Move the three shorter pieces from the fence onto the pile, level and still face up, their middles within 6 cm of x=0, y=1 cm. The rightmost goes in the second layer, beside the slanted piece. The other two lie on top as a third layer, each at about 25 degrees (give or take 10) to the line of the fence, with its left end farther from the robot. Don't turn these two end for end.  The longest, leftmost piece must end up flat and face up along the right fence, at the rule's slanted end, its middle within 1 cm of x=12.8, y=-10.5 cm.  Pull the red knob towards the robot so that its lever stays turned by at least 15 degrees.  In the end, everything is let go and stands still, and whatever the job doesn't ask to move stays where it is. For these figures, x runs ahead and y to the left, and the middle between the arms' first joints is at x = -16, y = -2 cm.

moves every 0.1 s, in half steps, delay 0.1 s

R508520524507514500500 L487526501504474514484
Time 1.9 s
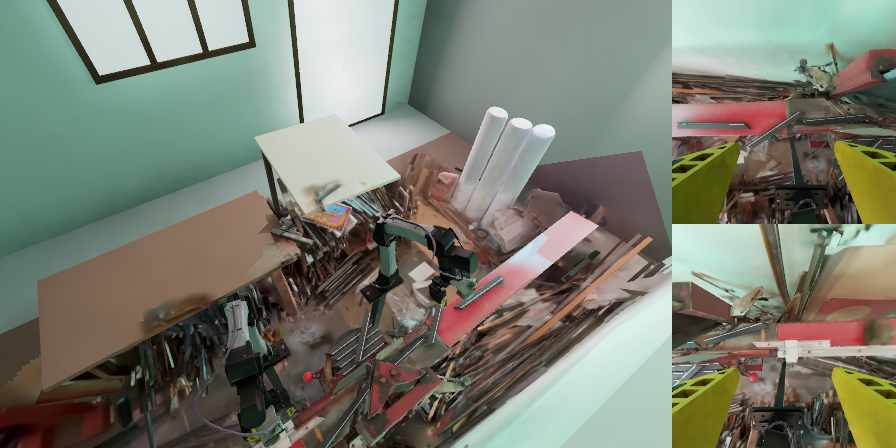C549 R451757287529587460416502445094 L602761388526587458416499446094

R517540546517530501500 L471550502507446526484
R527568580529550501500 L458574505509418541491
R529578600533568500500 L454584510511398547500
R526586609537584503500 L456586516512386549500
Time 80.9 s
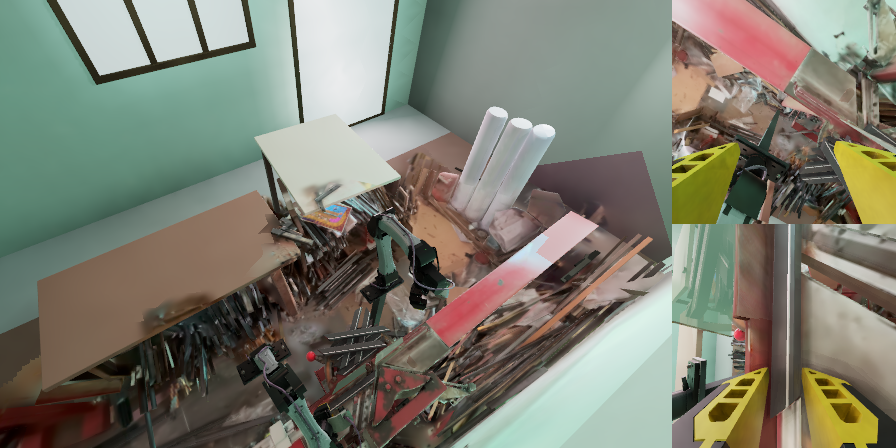C549 R491830308517570569549555433033 L580783400524596489461499408094

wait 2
R497492492
R496484486
R494476480499500498500
R492468476496500498500
R481454474476500489500
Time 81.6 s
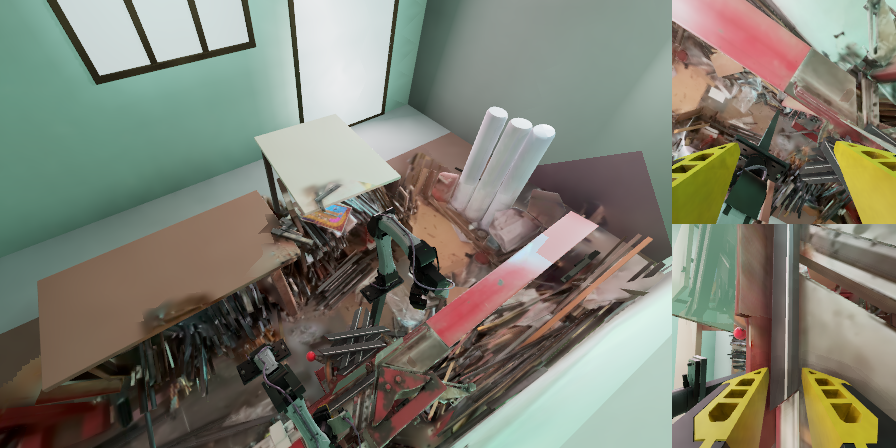C549 R491829306517571569549555432033 L580783400524596489461499408094

R472440470457500477500
R465418463443500470540
R470404448433500462540
R470402441440500465540
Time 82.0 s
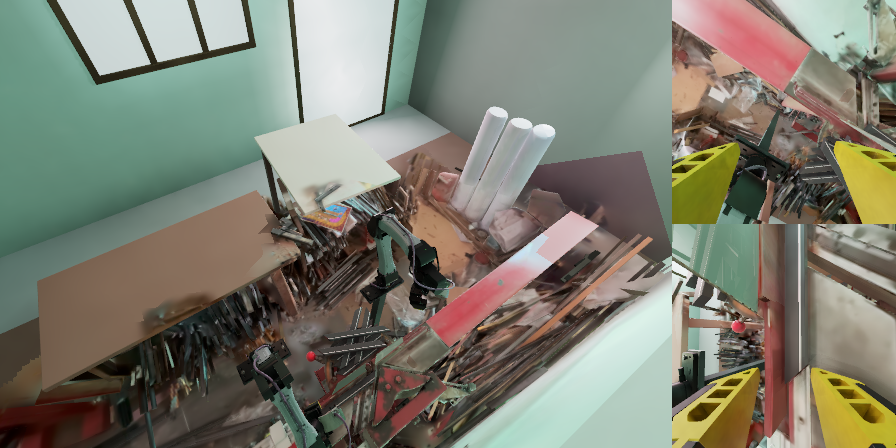C549 R485821304523579557552540424062 L580783400524596489461499408094

R463408448452498473522
R465420456464498480513
R465428467473496484500
R479446482482496490500
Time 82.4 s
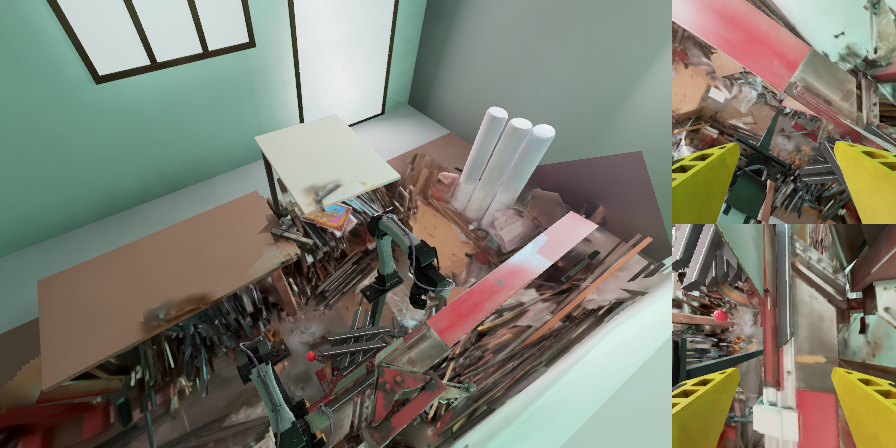C549 R478808296535585539554515418094 L580783400524596489461499408094

R494460490486496492500
R503470493490496495500
R503474493490498495500
R505474492490500495500
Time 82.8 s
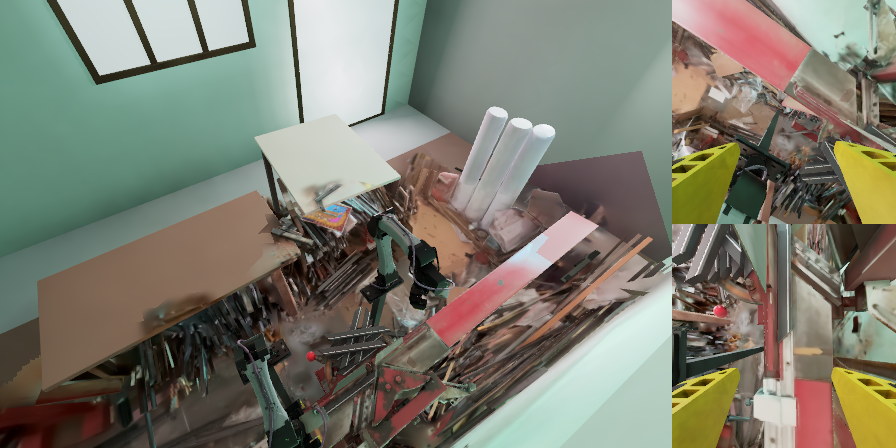C549 R476805295536586537556512418094 L580783400524596489461499408094

R505474492490500495500
R505476492492500495500
R505482492493500497500
R502494496
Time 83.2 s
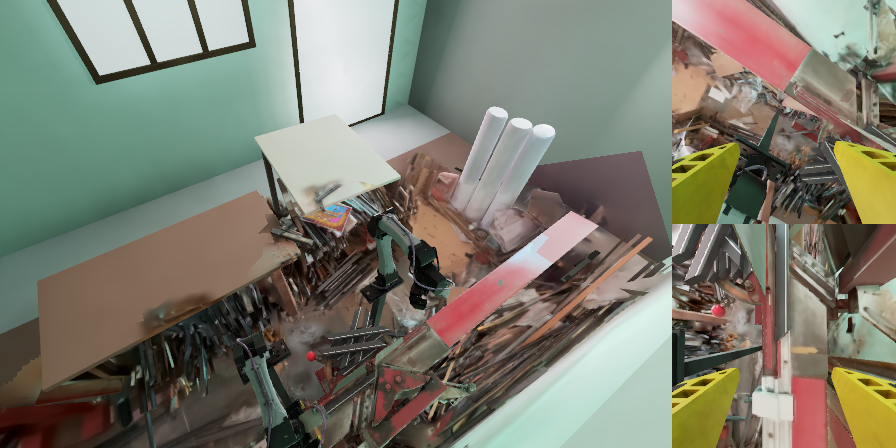C549 R476802295537586534556508418094 L580783400524596489461499408094

hold
hold
hold
hold
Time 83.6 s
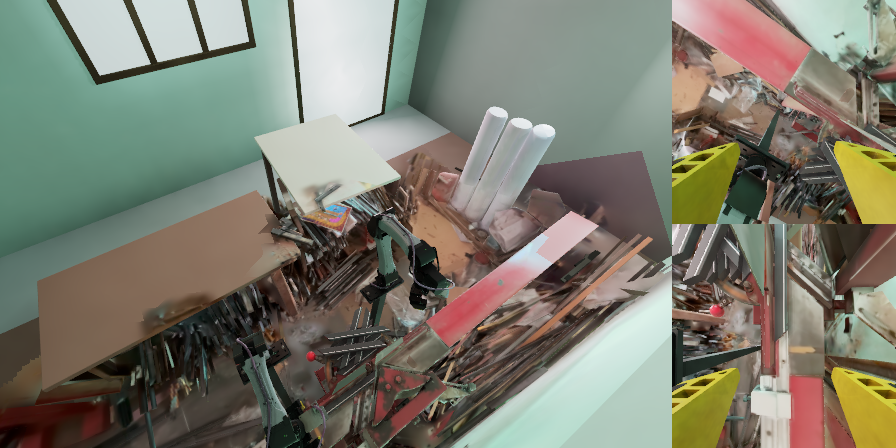C549 R476801294538587533556507418094 L580783400524596489461499408094

hold
hold
hold
hold
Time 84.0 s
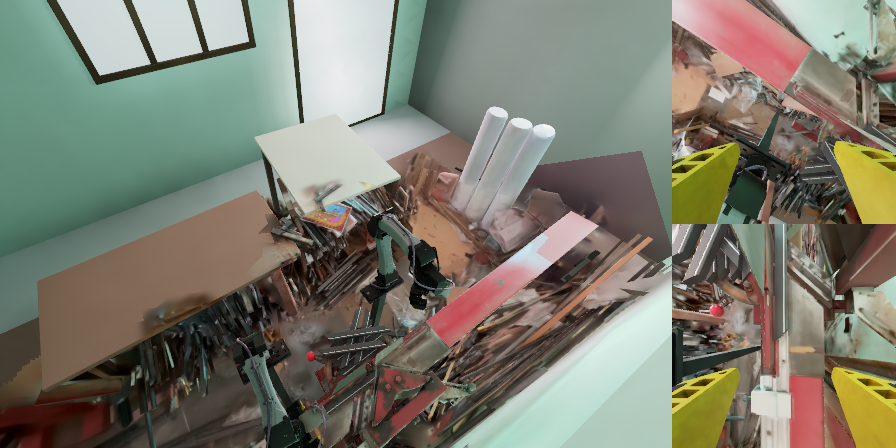C549 R476801294537587533556507418094 L580783400524596489461499408094

hold
hold
hold
hold
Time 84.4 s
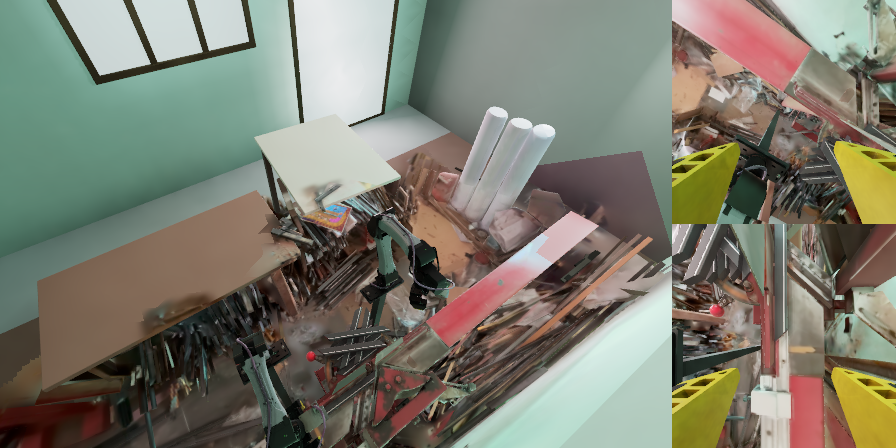C549 R476801294537587533556507418094 L580783400524596489461499408094

done
